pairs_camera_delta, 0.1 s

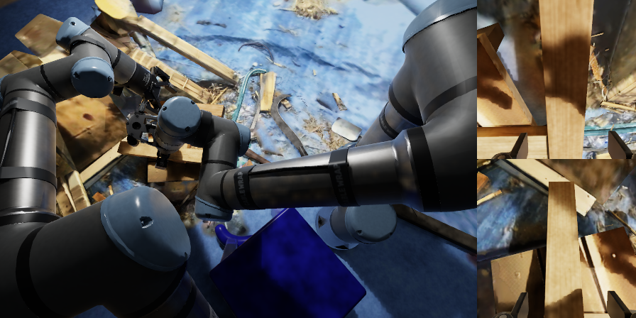R -235 -32 693, -41 16 90, 16 -96 24, 77. L -226 -191 750, 48 29 83, 17 -96 24, 77. Camera 783, -2 -37 -93

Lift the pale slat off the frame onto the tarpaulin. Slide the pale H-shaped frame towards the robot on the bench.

R: position x=-3 y=+2 z=+4 rotation rx=+0.0 ry=-0.1 rz=-0.1 grip=+1 | L: position x=+2 y=+1 z=+6 rotation rx=-0.1 ry=+0.0 rz=-0.1 grip=-1
